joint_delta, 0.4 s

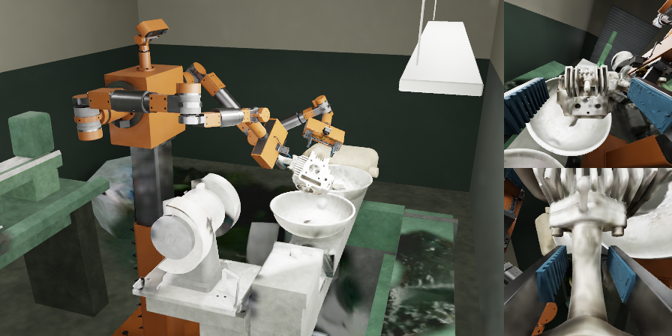R joints 3 85 -10 -79 86 38 92, 520 74 245, 30 62 -73, -14 -72 -68, 42. L joints -135 -90 80 -72 -72 98 43, 633 182 273, 13 -97 -22, -91 -21 37, 88. Camera 1031 -1678 880, -32 88 -34, 94 34 0

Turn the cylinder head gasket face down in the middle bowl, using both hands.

R500500500500500500499458 L496464523536524463511500
